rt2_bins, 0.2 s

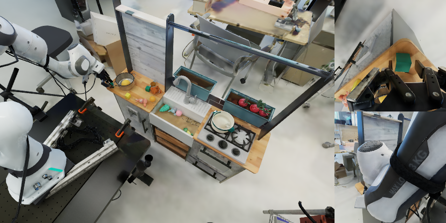R 561 258 25, 21 -27 -94, 68 73 -6, 52. Camera 134 -515 926, 44 29 -85, 56 -83 0

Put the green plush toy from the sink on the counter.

0 121 128 150 128 129 129 105
